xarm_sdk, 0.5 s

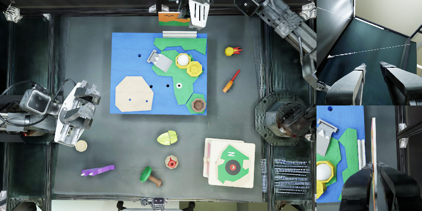R 326 -69 198, 1 48 -88, 100 -3 0, 4. L 39 123 445, 24 -53 81, -90 18 39, 19. Camera 6 -14 861, 5 2 -100, 0 -100 -2
right.set_servo_cartesian([326.3, -69.3, 197.9, -179.7, -28.9, 88.1])
right.set_gripper_position(54)
left.set_servo_cartesian([38.8, 123.0, 444.6, 25.6, -26.0, 67.1])
left.set_gripper_position(280)

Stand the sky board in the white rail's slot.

right.set_servo_cartesian([314.3, -72.2, 197.6, -179.9, -28.8, 88.1])
right.set_gripper_position(0)
left.set_servo_cartesian([38.8, 123.0, 444.5, 25.6, -25.9, 67.2])
left.set_gripper_position(288)
